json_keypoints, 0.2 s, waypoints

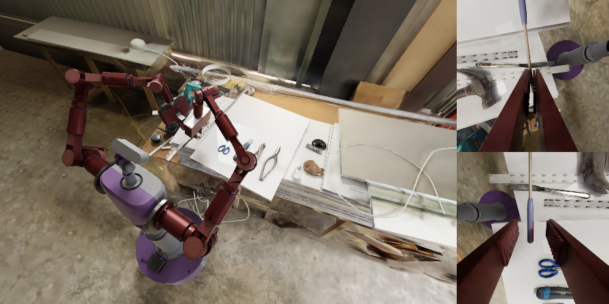R 439 -13 335, 0 17 -99, 100 0 0, 33. L 436 91 329, -4 -33 -94, -99 13 0, 3. Camera -90 -563 1241, 47 31 -82, 55 -84 0
{"right": {"points": [438.5, -32.9, 453.8, 412.3, -12.8, 335.4, 464.9, -12.5, 335.5]}, "left": {"points": [440.5, 130.3, 442.1, 424.5, 92.6, 328.8, 447.1, 89.8, 328.8]}}

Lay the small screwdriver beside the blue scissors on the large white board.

{"right": {"points": [438.5, -30.8, 443.6, 412.6, -10.6, 325.3, 464.4, -10.5, 325.3]}, "left": {"points": [440.2, 127.6, 442.8, 425.9, 89.4, 329.4, 445.7, 86.9, 329.6]}}
